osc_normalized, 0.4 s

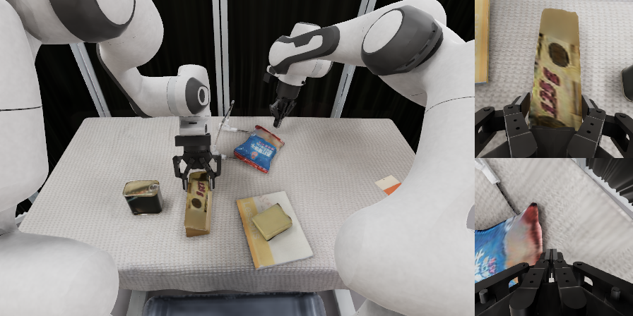R 702 -152 47, -15 22 -96, 65 -71 -26, 1. L 413 103 36, -53 -1 -85, -3 100 1, 62. Camera -141 -16 669, 73 1 -69, 0 -100 -2

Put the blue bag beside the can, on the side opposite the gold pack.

[0.000, 0.002, 0.001, 0.001, 0.000, -0.004, 1.00, 0.083, 0.006, 0.154, 0.000, -0.012, 0.007, -0.90]
